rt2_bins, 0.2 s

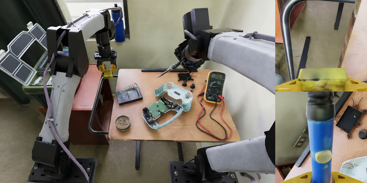R 371 -192 195, 69 -8 -72, -63 -57 -53, 15. L 439 145 73, -17 -2 -98, 14 -99 0, 35. Camera -103 -32 559, 64 4 -77, 4 -100 -2

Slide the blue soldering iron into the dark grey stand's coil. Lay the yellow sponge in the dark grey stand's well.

0 119 123 132 127 111 124 255 121 109 126 128 133 136 191
